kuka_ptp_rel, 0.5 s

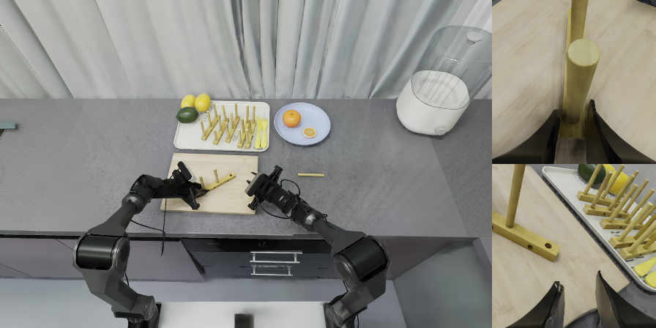R joints 29 94 -50 -26 -18 -3, 384 -39 74, 73 55 -41, 69 -59 42, 24. L joints -4 94 -57 -62 44 95, 365 135 34, 37 -59 -71, -85 -53 0, 18. Camera -137 -38 942, 56 2 -83, 0 -100 -3

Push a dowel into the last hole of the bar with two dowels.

R: PTP_REL {A1 -4.35, A2 -0.36, A3 -12.84, A4 9.10, A5 37.48, A6 -28.64}
R: GRIP(22.6)
L: GRIP(0.0)
